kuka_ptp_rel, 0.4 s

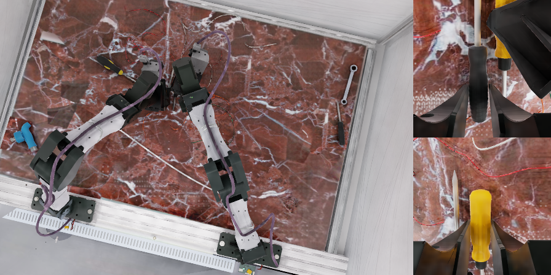R joints 34 140 112 -26 1 39, 476 40 23, 48 31 -82, 0 -93 -36, 20. L joints -27 117 72 -10 4 -34, 408 73 26, 48 -31 -82, 1 -93 36, 19. Camera 194 -120 1401, 9 2 -100, 23 -97 0

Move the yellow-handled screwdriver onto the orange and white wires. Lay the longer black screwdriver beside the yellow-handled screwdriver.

R: GRIP(0.0)
L: PTP_REL {A1 -0.05, A2 0.09, A3 0.04, A4 0.03, A5 -0.03, A6 -0.04}
L: GRIP(0.0)
